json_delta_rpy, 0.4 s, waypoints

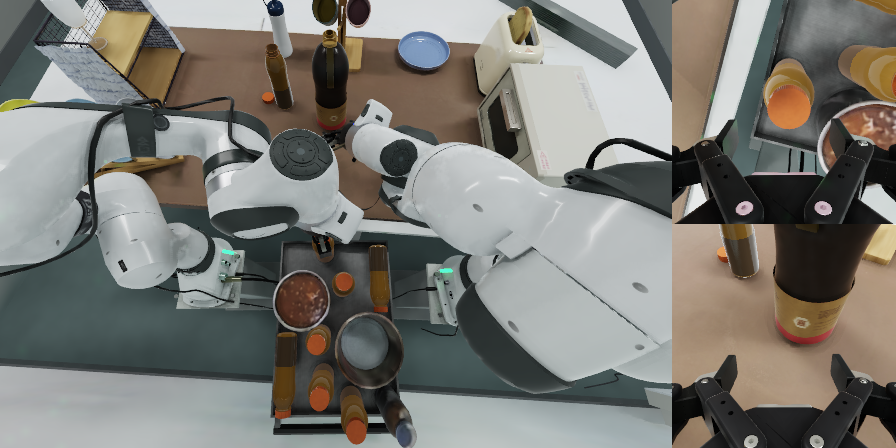R 381 22 103, 69 39 -61, 51 -86 1, 88. L 47 44 126, 2 1 -100, -94 -35 -2, 76. Camera -119 -9 702, 32 2 -95, 7 -100 0

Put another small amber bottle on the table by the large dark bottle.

{"right": {"position": {"x": 0.8, "y": 0.6, "z": 0.1}, "rotation": {"roll": -0.4, "pitch": -0.5, "yaw": 0.0}}, "left": {"position": {"x": -2.4, "y": -4.4, "z": -0.3}, "rotation": {"roll": -0.1, "pitch": 1.1, "yaw": -1.0}}}
